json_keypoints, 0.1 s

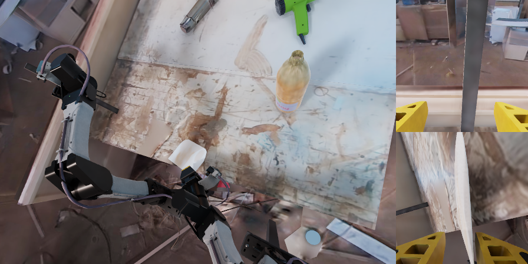R 149 128 76, 51 67 -54, -32 -43 -84, 24. L 250 633 317, -13 97 -21, 99 13 0, 58. Camera 206 -146 833, 11 38 -92, 40 -86 -31
{"right": {"points": [87.5, 47.7, 140.7, 156.1, 137.6, 94.9, 142.1, 118.7, 57.9]}, "left": {"points": [265.6, 517.2, 342.7, 288.7, 638.5, 317.4, 211.9, 628.5, 317.6]}}

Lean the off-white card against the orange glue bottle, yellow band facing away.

{"right": {"points": [87.6, 47.1, 149.3, 156.2, 137.9, 105.7, 142.8, 120.4, 69.1]}, "left": {"points": [265.5, 517.1, 343.0, 289.0, 638.5, 317.6, 211.4, 628.4, 317.9]}}
